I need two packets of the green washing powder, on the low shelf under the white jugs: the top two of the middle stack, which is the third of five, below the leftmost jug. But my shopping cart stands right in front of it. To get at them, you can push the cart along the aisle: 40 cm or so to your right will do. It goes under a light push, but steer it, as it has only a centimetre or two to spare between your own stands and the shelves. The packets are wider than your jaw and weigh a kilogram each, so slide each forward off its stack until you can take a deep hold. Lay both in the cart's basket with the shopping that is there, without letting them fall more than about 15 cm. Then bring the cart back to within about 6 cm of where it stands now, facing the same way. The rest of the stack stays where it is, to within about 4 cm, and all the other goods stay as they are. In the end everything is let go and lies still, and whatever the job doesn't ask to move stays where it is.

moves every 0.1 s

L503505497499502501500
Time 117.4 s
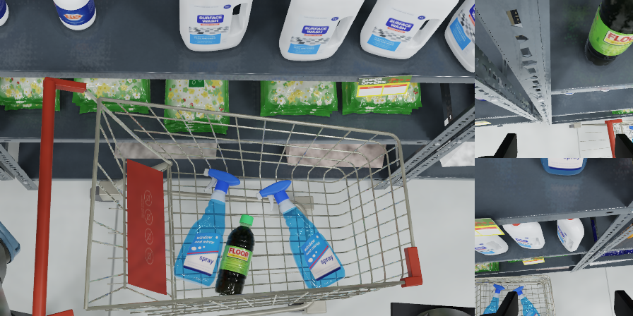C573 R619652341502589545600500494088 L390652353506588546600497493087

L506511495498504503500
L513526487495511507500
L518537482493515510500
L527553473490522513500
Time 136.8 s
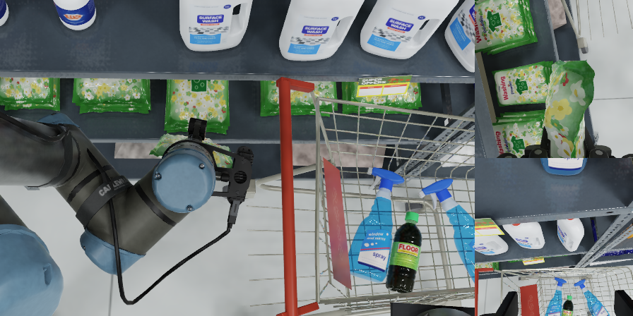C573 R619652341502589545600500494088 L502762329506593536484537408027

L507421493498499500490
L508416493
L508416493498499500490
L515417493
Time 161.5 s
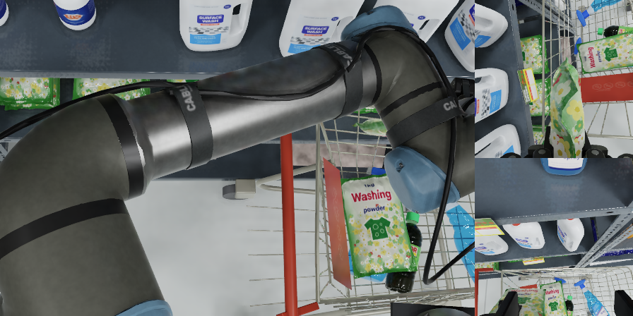C573 R619652341502589545600500494088 L592723330503595530492531405022

L529580498
L527580498502497500490
L523582498
L524581498502498500490
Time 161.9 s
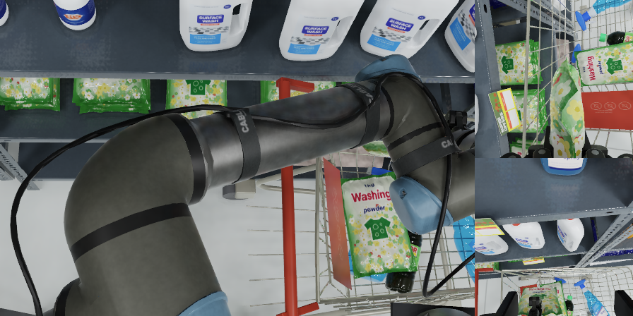C573 R619652341502589545600500494088 L602752329502595532495532406022

L523582498502498500490
L523581498502498500490
L523582498502498500490
L523581498502498500490
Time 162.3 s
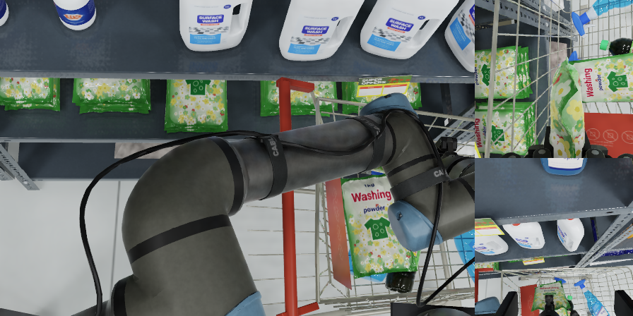C573 R619652341502589545600500494088 L610781329502594535497535406022

L518577497503498500490
L513570496503499501490
L506557494503499501490
L502550494503500500490
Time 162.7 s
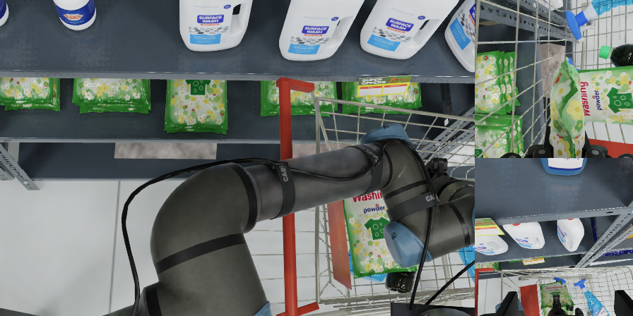C573 R619652341502589545600500494088 L615804328500593538498538407022

L497542491501500500540
L498538489500500500540
L498529481495500501540
L498524475491500501540
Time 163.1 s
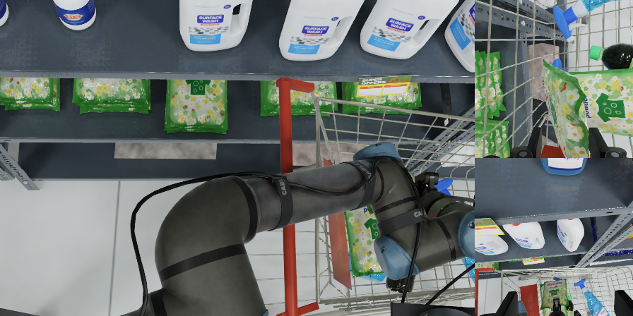C573 R619652341502589545600500494088 L615816323501593536498536407053

L497519472487500502540
L497518472487500502529
L496519472487500502515
L496519472487500501500
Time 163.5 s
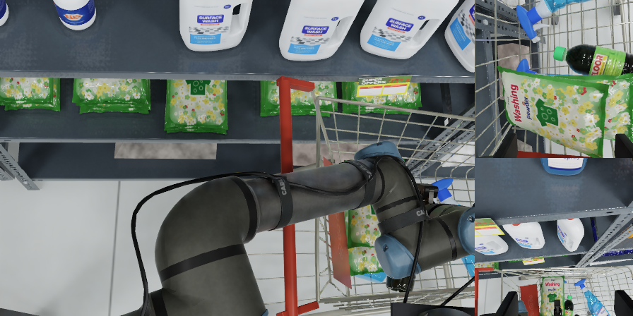C573 R619652341502589545600500494088 L615821313501598521498521402087

L496517475489500501500
L497515479490500501500
L496511488494500501500
L497507494497500501500
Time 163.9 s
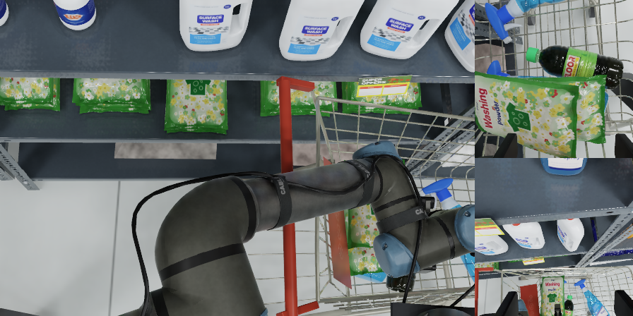C573 R619652341502589545600500494088 L615824306501599511498511401087

L497505500
hold
L498503499
L497504499
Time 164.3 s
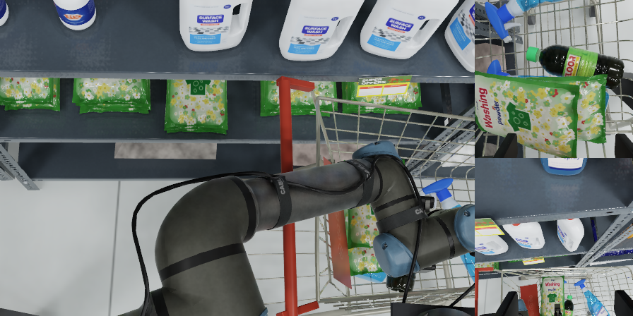C573 R619652341502589545600500494088 L615824307500599511498511401087

L497503499
hold
hold
hold
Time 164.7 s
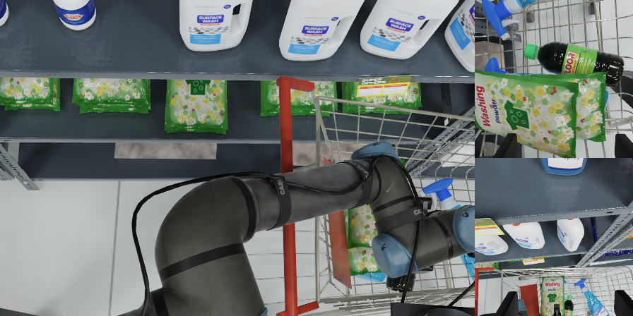C573 R619652341502589545600500494088 L614825306500599510498510401087

hold
L500492501
L499485502
L495465504501501500500
L492450507501502501500
L480435509501501503500
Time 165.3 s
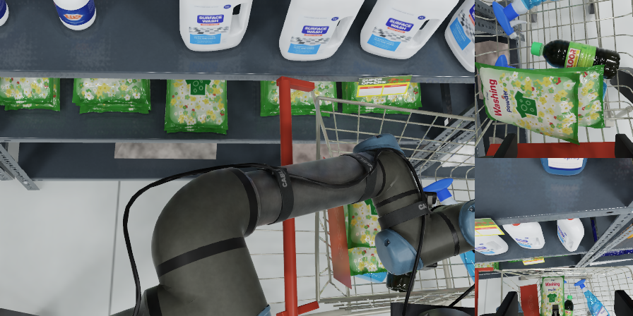C573 R619652341502589545600500494088 L612813307499599511496511401087

L470432509500500505500
L456431509500498508500
L452430510499497510500
L447431510499496511500
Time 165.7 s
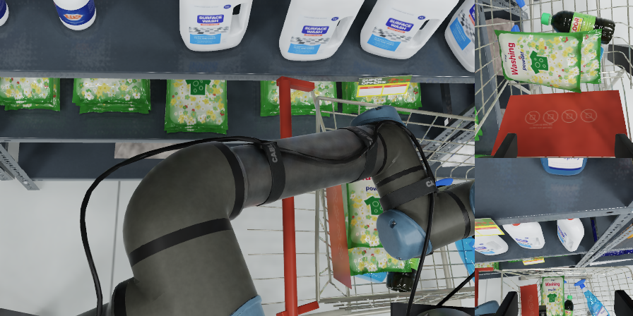C573 R619652341502589545600500494088 L597789310489599510497510400087

L447431510498496511500
L446431509498496510500
L447431509498496510500
L449438508499496510500
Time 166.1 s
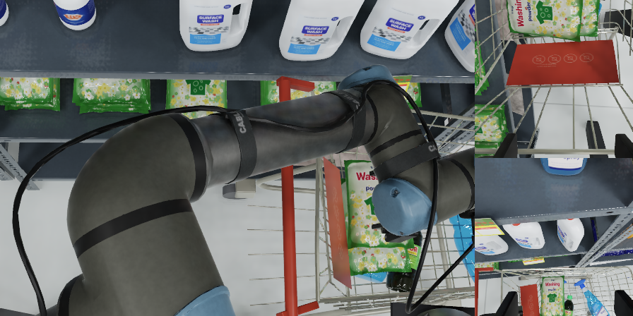C573 R619652341502589545600500494088 L578765312475597506501506400087

L451445508499497511500
L450466505500498513500
L447480503500498515500
L457495501500499513500
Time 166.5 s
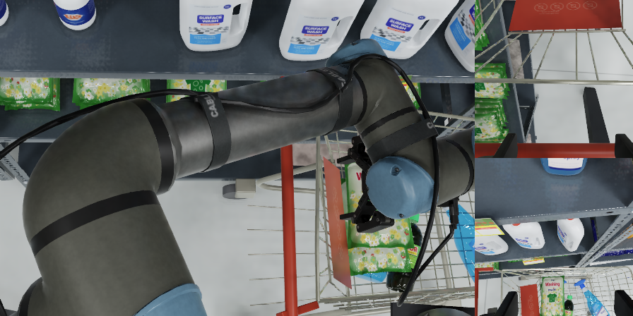C573 R619652341502589545600500494088 L560753313460591504503506400087

L469497502500499509500
L486499501500500504500
L493499501
hold
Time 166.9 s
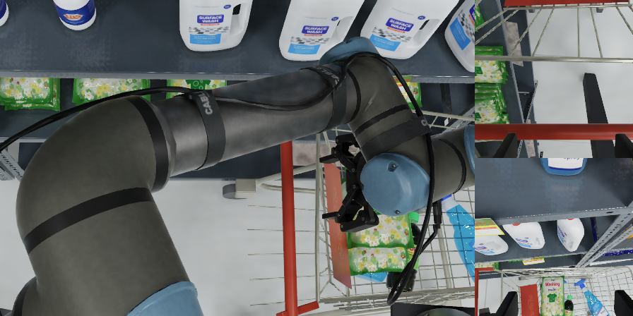C573 R619652341502589545600500494088 L554753313454589504503505400087

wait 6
L499507500
L497514501
L492532502
L487545503
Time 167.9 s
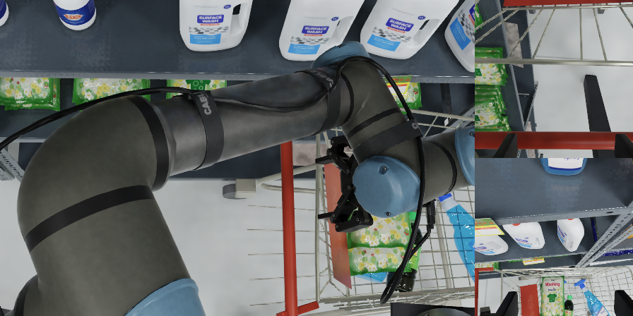C573 R619652341502589545600500494088 L553759313455589504503506400087

L483549503
L480543503
L480526501
L482512500
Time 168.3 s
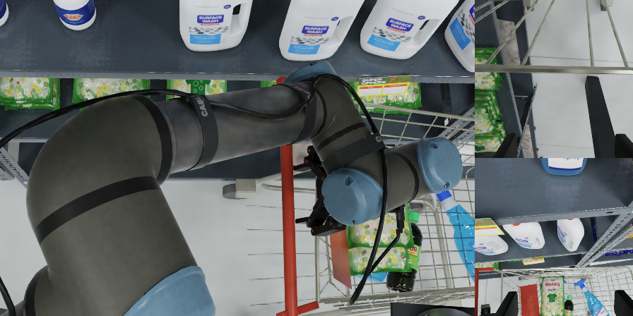C573 R619652341502589545600500494088 L546772314455589504503506400087

L484501500
L485499501
L481500500
L476500500
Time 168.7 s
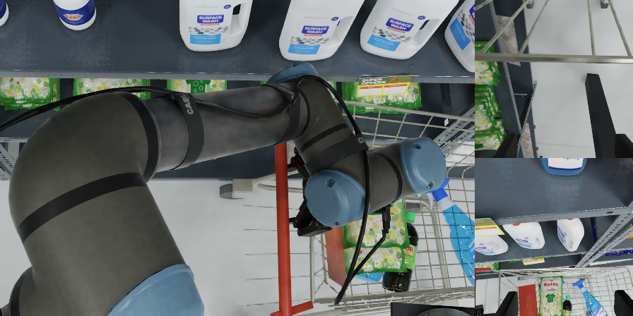C573 R619652341502589545600500494088 L540772314455589504503506400087

L471500500
L468500501
L464499501
L463499501
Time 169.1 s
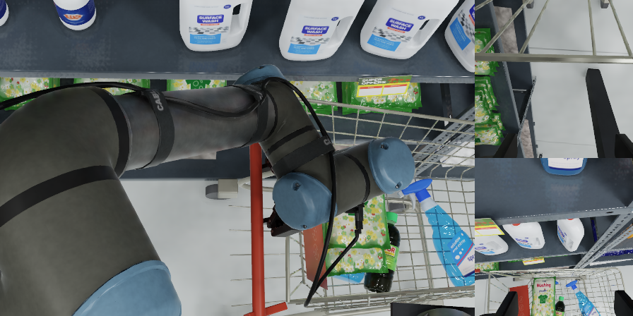C573 R619652341502589545600500494088 L528772314455589504503506400087

L463499500
L463500501
L464500501
L463500501
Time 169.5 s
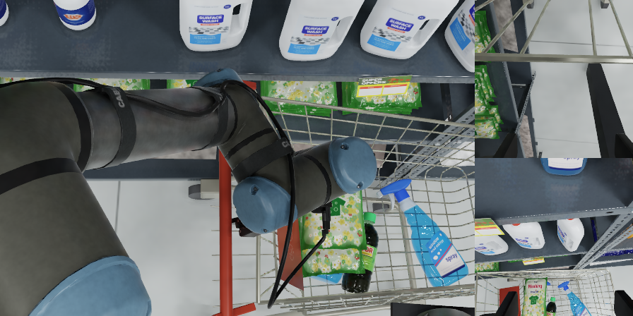C573 R619652341502589545600500494088 L515772313455589504503506400087

L463500500
L463499500
L464500501
L464500501
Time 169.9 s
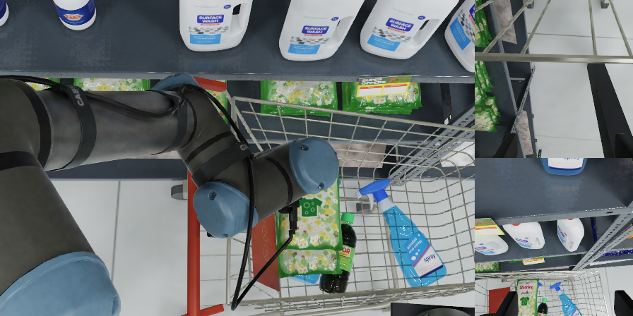C573 R619652341502589545600500494088 L502772313455589504503506400087

L464500501
L463500500
L463500500
L463500500
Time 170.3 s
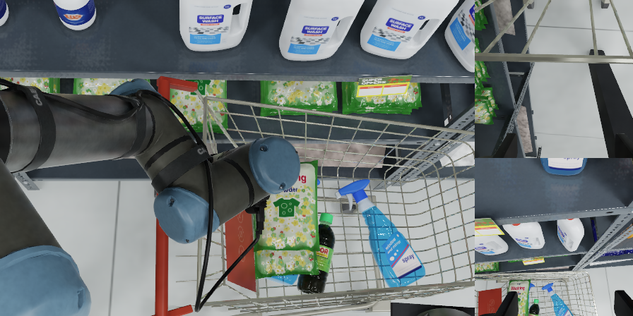C573 R619652341502589545600500494088 L489772312455589504503506400087

L463500501
L463500501
L464500501
L464500500
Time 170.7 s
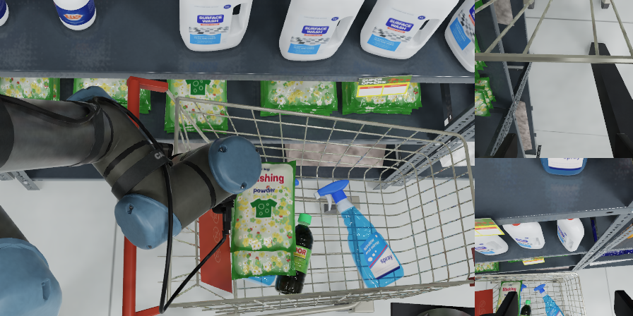C573 R619652341502589545600500494088 L476771312455589504503506400087

L462500500
L463500500
L463500501
L464500501
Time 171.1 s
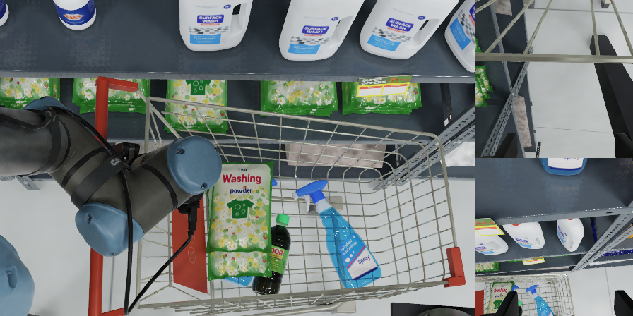C573 R619652341502589545600500494088 L463771312455589504503506400087

L465500501
L465500500
L470500500
L473500500
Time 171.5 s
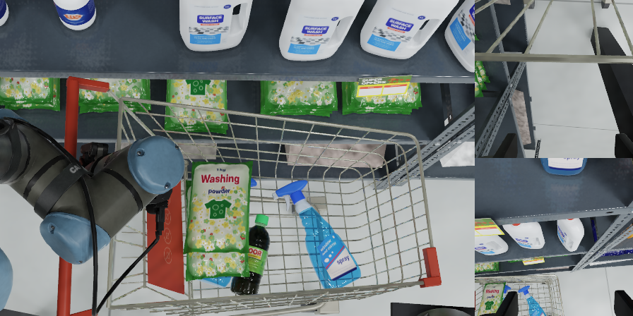C573 R619652341502589545600500494088 L451771311455589504503506400087

L481500501
L484500501
L489500500
L491500500
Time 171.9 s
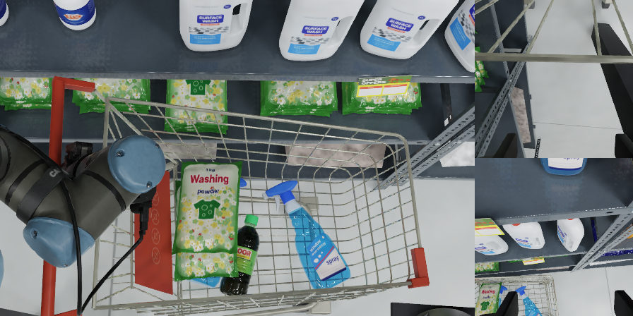C573 R619652341502589545600500494088 L446771311455589504503506400087

L496500500
hold
hold
hold
L505498498
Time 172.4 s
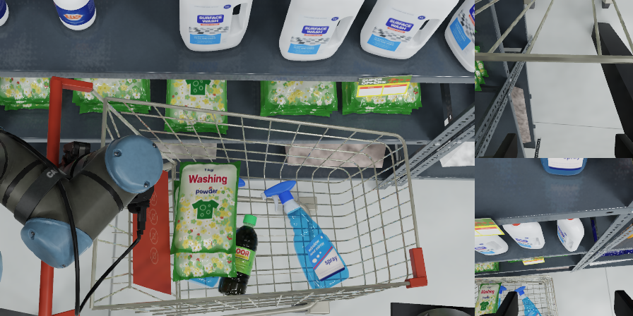C573 R619652341502589545600500494088 L445771311455589504503506400087

L511496497
L524485496
L532475496
L538459496
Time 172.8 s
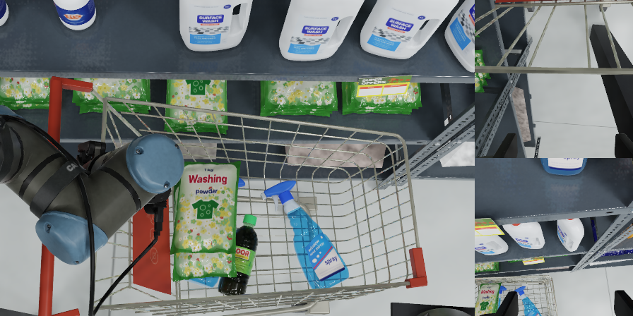C573 R619652341502589545600500494088 L453765310454589503503505400087

L537451496
L534449497
L531454497
L523468498
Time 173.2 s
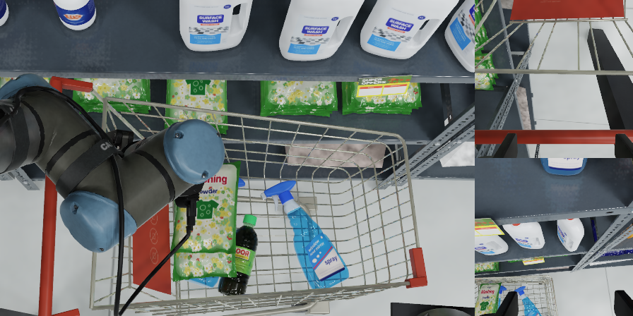C573 R619652341502589545600500494088 L465748310454589504503506400087

L516478498
L507491499
L504495499
hold
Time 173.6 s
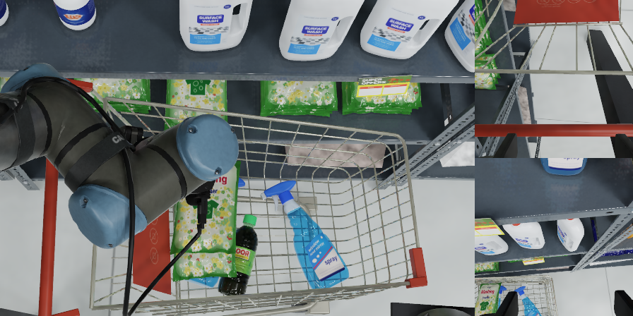C573 R619652341502589545600500494088 L468744309454589504503506400087

hold
hold
hold
hold
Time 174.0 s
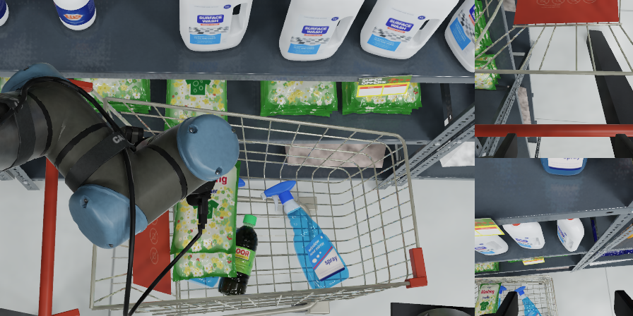C573 R619652341502589545600500494088 L468744309454589504503505400087

hold
hold
hold
hold
